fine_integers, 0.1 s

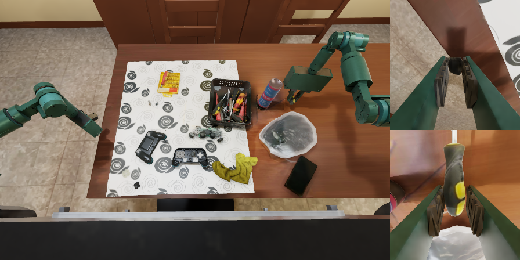R 550 -460 61, -10 2 -99, -12 -99 0, 25. L 386 435 56, -1 0 -100, -57 -82 0, 17. Base. Head 0 66. Camera 64 3 800, 40 0 -92, -1 -100 0
54952,-46046,6103,-31222,1889,1591,2489,38643,43538,5624,-29978,9387,104,1672,0,0,0,-9,11500

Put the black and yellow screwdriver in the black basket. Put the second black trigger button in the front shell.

54926,-46120,8060,-31222,1889,1591,0,38691,43543,7710,-29981,9405,85,1162,0,0,0,-3,11495
